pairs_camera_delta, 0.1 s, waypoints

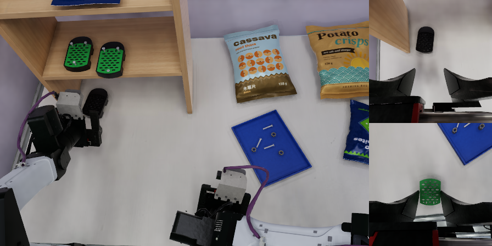R 89 211 782, 13 -30 95, 98 19 -7, 60. L -287 13 904, 11 -45 89, 99 8 -8, 80. Camera 852, -8 -46 -88

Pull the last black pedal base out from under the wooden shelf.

R: position x=+0 y=+0 z=+0 rotation rx=+0.0 ry=-0.5 rz=+0.2 grip=-41 | L: position x=-3 y=-2 z=+15 rotation rx=+4.4 ry=+1.7 rz=-1.6 grip=-1
